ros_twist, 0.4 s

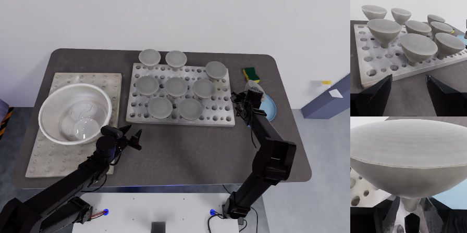R 507 -422 95, 71 -25 -66, -56 -77 -30, 32. L 321 109 140, 79 -51 -35, -46 -86 21, 54. Camera 2 -2 925, 44 -7 -90, -2 -100 7

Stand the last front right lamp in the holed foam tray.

right_twist: {linear: {x: -0.059, y: 0.088, z: -0.002}, angular: {x: -0.26, y: -0.07, z: 0.38}}
right_gripper: {position: 0.000}
left_twist: {linear: {x: -0.059, y: 0.061, z: 0.072}, angular: {x: -0.17, y: 0.13, z: 0.19}}
left_gripper: {position: 0.054}
